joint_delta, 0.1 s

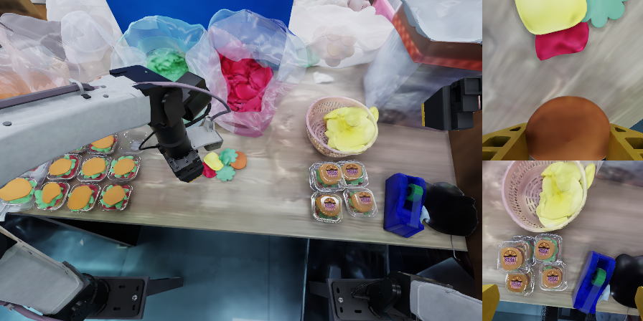R joints -12 77 97 -84 -5 -12, 274 -351 310, 44 0 -90, 3 -100 1, 94. L joints -32 106 82 -67 0 23, 285 133 95, -2 1 -100, -81 -58 1, 47. Camera 53 -3 569, 46 0 -89, 1 -100 1

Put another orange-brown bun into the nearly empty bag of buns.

L501497504497500501495
